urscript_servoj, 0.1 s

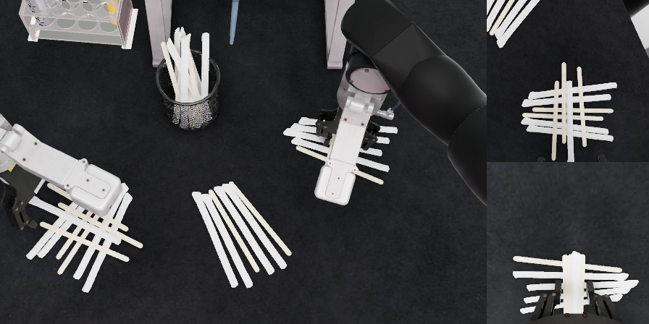R joints 82 12 -117 -41 -7 -43 56, 540 -157 15, 0 0 -100, 26 97 0, 33. L joints -102 51 128 -87 -21 5 -62, 430 253 65, -5 -11 -99, -90 43 0, 71. Camera 164 -1 855, 38 -1 -93, 2 -100 2
servoj([1.4394, 0.2087, -2.0475, -0.7092, -0.1181, -0.7444, 0.9703]) # right
rq_move(139) # right
servoj([-1.7813, 0.8919, 2.2389, -1.5179, -0.3630, 0.0931, -1.0828]) # left
rq_move(2) # left

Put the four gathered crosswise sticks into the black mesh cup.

servoj([1.4369, 0.2103, -2.0492, -0.7129, -0.1222, -0.7422, 0.9670]) # right
rq_move(153) # right
